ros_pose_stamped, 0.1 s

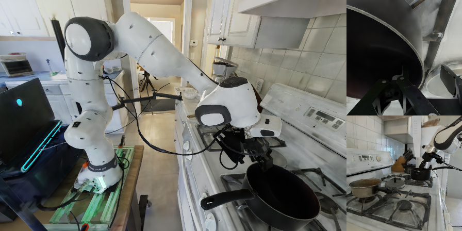R 650 -141 94, 47 -4 -88, -14 98 -11, 46. Camera 322 -503 496, 2 88 -48, 100 -2 1
pose: {position: {x: 0.6503, y: -0.1411, z: 0.0941}, orientation: {x: -0.080, y: 0.967, z: -0.038, w: 0.239}}
gripper: {position: 0.0456}

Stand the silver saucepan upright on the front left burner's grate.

pose: {position: {x: 0.6327, y: -0.1203, z: 0.1473}, orientation: {x: -0.067, y: 0.968, z: -0.035, w: 0.240}}
gripper: {position: 0.0523}
